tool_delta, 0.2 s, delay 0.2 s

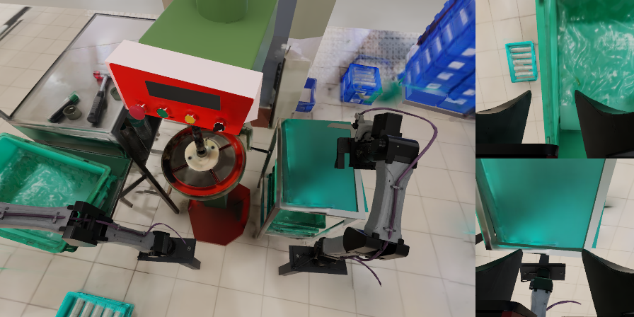R 396 669 372, 3 88 48, 100 -1 -4, 87. L -737 678 159, -63 76 16, 28 3 96, 63. Camera 976, 1 86 51, 100 -1 0

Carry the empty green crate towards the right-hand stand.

R500500500 L484498548497486495501
